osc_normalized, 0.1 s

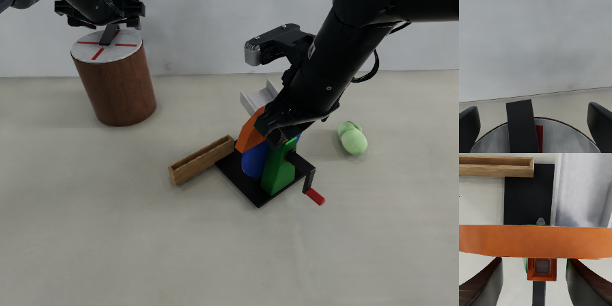R 350 -91 146, 23 22 -95, 64 -76 -2, 51. L 652 235 175, 71 -2 -70, -4 -100 -1, 88. Camera 8 -15 451, 69 2 -72, 1 -100 -1

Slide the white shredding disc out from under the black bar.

[0.000, 0.000, 0.000, 0.000, 0.000, 0.000, -0.01, 0.003, 0.000, -0.010, 0.000, 0.000, 0.000, -0.78]
